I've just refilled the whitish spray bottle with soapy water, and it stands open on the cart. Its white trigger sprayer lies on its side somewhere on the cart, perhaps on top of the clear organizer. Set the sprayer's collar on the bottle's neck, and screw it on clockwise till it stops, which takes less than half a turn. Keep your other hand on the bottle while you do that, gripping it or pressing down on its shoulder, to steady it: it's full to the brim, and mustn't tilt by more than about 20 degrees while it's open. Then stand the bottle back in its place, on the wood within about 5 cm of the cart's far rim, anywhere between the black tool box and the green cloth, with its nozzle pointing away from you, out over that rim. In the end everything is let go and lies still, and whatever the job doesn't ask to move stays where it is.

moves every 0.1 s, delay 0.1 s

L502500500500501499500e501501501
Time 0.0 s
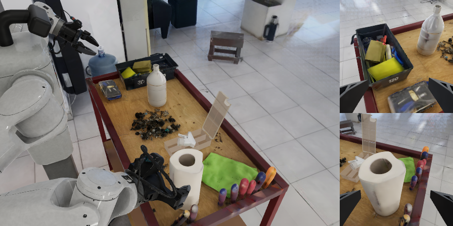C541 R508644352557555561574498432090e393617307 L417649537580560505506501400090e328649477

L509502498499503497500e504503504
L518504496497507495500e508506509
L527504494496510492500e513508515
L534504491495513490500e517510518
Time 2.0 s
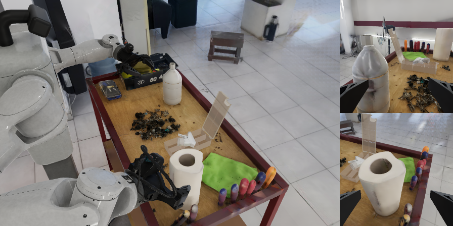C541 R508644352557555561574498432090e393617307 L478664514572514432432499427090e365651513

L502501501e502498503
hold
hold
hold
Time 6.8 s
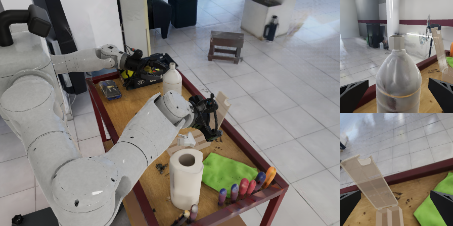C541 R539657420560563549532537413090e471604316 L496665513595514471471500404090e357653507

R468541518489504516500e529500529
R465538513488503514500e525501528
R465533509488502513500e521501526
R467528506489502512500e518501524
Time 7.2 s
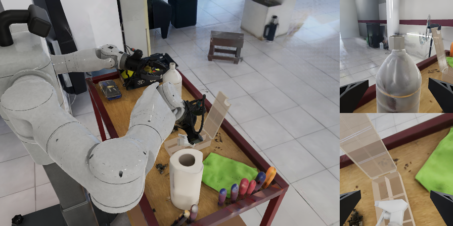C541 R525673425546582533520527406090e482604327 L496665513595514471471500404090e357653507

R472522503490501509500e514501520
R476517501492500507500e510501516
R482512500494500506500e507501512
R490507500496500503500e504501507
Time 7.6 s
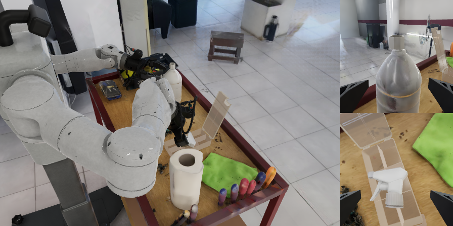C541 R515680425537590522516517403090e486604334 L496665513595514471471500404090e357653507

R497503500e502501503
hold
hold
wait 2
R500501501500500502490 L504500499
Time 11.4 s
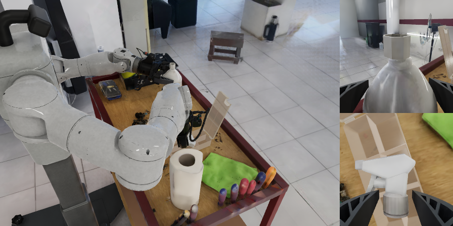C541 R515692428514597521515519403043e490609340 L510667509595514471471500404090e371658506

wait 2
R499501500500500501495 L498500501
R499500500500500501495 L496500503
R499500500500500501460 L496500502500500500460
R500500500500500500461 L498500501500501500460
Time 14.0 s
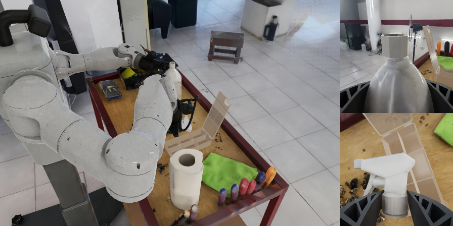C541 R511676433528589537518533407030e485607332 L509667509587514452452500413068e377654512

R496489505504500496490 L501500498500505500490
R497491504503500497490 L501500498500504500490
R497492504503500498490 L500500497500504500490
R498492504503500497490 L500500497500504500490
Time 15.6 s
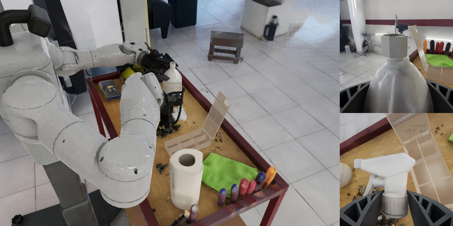C541 R506667438536580547522542412030e483607329 L509667508579514440439500421068e385651514

R499497501501500498490
R499497501 L499500500500502500490
R499497501
R500497501501501499490
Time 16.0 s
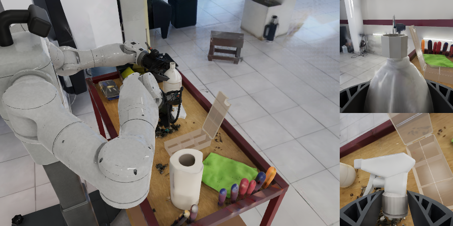C541 R506667438538580548522542412030e483607329 L509667508578514439438500422068e386651515

R499496502 L500500500500502500490
R498497501
R499497501501500499490
R500497501
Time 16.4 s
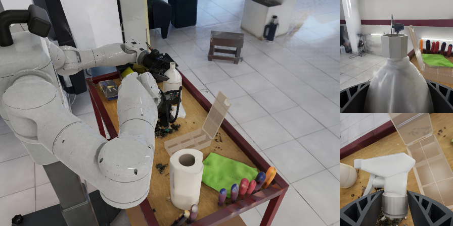C541 R505666439539578548522543413030e483607329 L509667508577514438437500422068e389650515

R500498501 L499500500500509500490
L499500500500516500490
L503500502500509500490
L504500504
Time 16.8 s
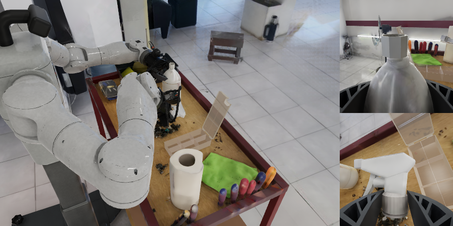C541 R505666439539578549522543413030e483607329 L508667507567513427426500432068e395648516

L501500502
L500500502
L500500502
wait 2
R503499502501500499490e500501500
R510496509504500497490e502502503
R519492520507500495490e505503507
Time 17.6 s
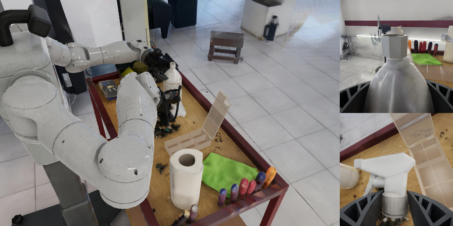C541 R507664441541576551524545414030e484607330 L508667508567513427427500432068e397647516

R528489528510500493490e508504512
R534484536513499491490e509506515
R539481541514498488490e511508519
R541476546516497486490e512510523
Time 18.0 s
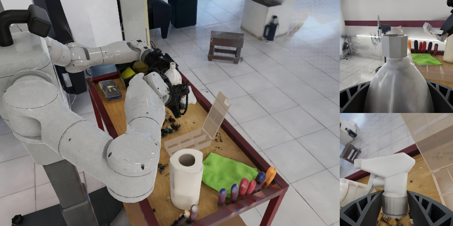C541 R520657456549558565533556424030e487610336 L508667508567513427427500432068e397647516

R539473548517496485490e511512525
R536470549517495483490e511514528
R530469549517493481490e510515530
R522469548517491479490e508517531
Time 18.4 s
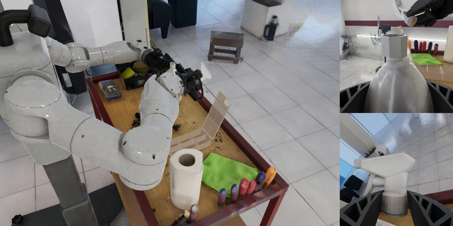C541 R534643477553525581555563445030e491615347 L508667508567513427427500432068e397647516

R513472545516490478490e506519532
R503478542513489478490e504519533
R493484539511487478490e501519533
R484491536510486479490e499520532
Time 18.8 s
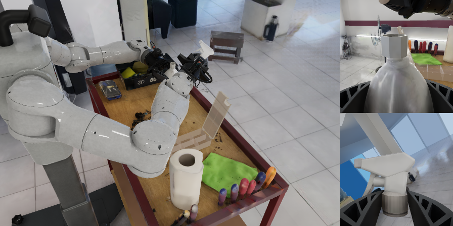C541 R535631495539489591582548470030e492623360 L508667508567513427427500432068e397647516

R477500532507486479490e497520531
R471507529505486480490e495518530
R468513525504486482490e494517528
R466519521502486484490e493516525
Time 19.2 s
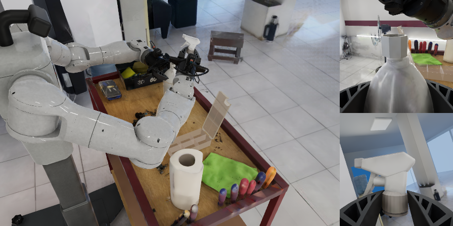C541 R522633508512472595597522494030e491630372 L508667508567513427427500432068e397647516

R468522516500487486490e492514521
R472521512499489488490e493511518
R477519509499492490490e494509514
R483515506499494493490e495507510
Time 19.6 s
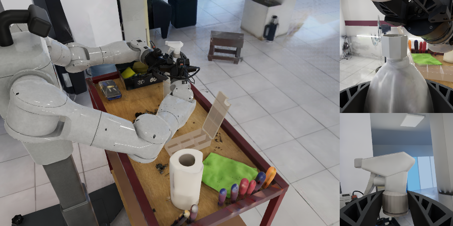C541 R508641513490472595599503511030e488635379 L508667508567513427427500432068e397647516

R490510503500496497490e497504506
R498503501e499501503
R500502500
hold
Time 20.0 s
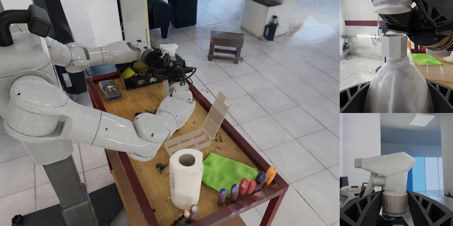C541 R506643514486472595599500515030e487636382 L508667508567513427427500432068e397647516

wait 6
R501503499
R502504498
R502505498
R502504498
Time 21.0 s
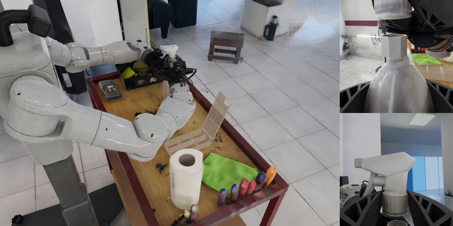C541 R506645513486472595599500515030e487636381 L508667508567513427427500432068e397647516

R501504499
R500503500
R499503500
R499503500
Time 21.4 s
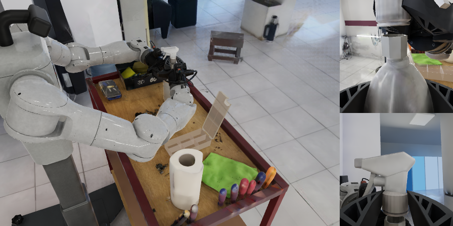C541 R507646513486472595599500515030e487637382 L508667508567513427427500432068e397647516

R500503501
R500503501
R499504500
R499504500
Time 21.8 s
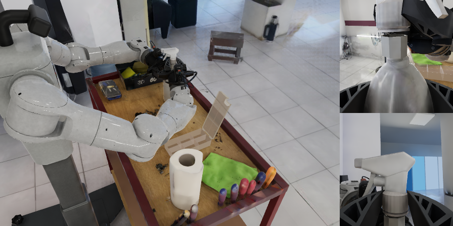C541 R507647512486472595599500515030e486638382 L508667508567513427427500432068e397647516

R499504501
R500503501
R500502500
R500501500
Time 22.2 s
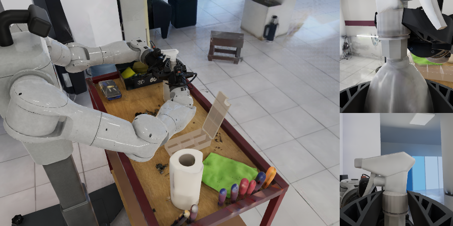C541 R507649513486472595599500515030e486638383 L508667508567513427427500432068e397647516

hold
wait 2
R500502500
R500504500
R500504500
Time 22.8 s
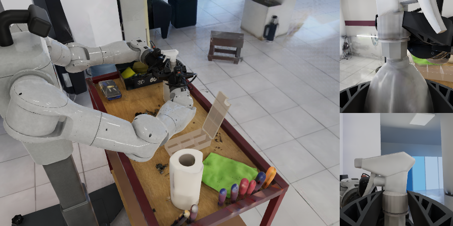C541 R507650513486472595599500515030e485638383 L508667508567513427427500432068e397647516

R500504500
R500504500
R500503500
R500503500
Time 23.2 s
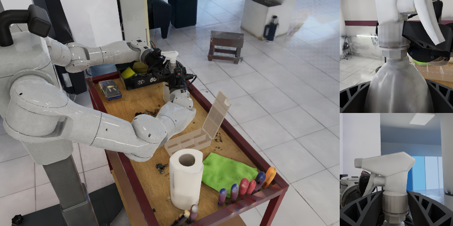C541 R507651513486472595599500515030e485639384 L508667508567513427427500432068e397647516

R500503500
R500504500
R500504500
R500504500
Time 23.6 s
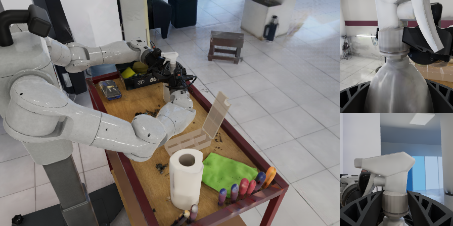C541 R507652512486472595599500515030e485640384 L508667508567513427427500432068e397647516

R500504500
R500504500
R501504500499508500490
R501503500499516500490
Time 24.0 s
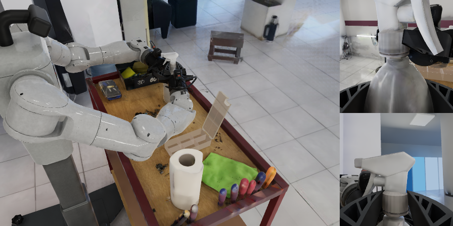C541 R507652513490472595600500510030e484640383 L509667508568513428427500431068e397647516

R499503498499518501490
R499503498499518501490
R499502498500518500490
R499502498500518500490
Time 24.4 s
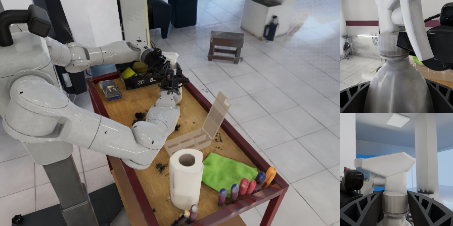C541 R508653513517472594598500482030e484642379 L509667508568514428427500432068e397647516

R500502499500518501490
R500502499500518501490
R500502499499518501490
R500502499499518501490
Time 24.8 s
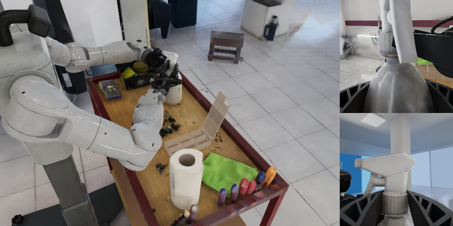C541 R508653512542472586590500456030e481645381 L508667508567514427427500432068e397647516

R500502499500519500490
R500502500500519500490
R500502500500510501490
R499502501
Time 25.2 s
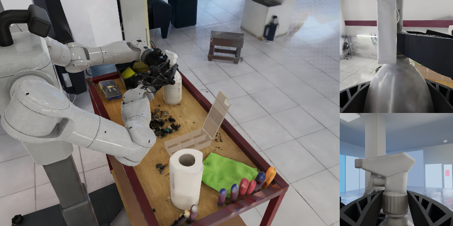C541 R508653512561472574577501436030e477648387 L508667508567514427427500432068e397647516

R500502500
R500502500
R500502500
R500502500
R500502500
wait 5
R500502500499500500515
R500502500499500500515
R500501500500500500512
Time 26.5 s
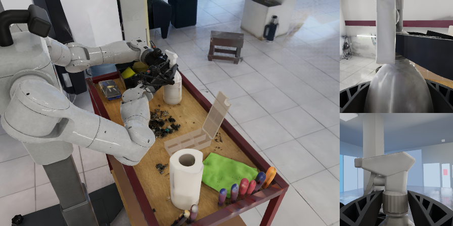C541 R508655512561473574577500436042e477649388 L508667508567513427427500432068e397647516

R501495500
R500495500
R500496500
R500497500
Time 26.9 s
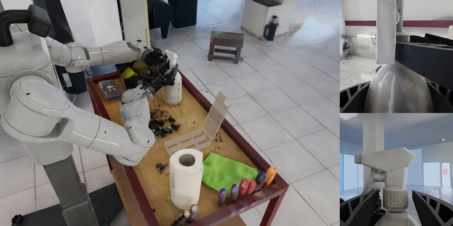C541 R508654512561473574577500436043e477648387 L508667508567513427427500432068e397647516

R499497500497493502500
R498497501493486505500
R503497498492485505500
R502497498492485504500
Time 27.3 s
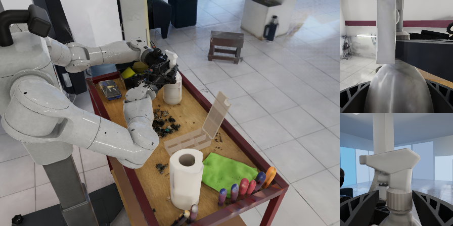C541 R507654513549482585587500450043e482645381 L508667508567513427427500432068e397647516

R502499498492485504500
R502498498492485504500
R502499498491485503506
R502498498491485502506
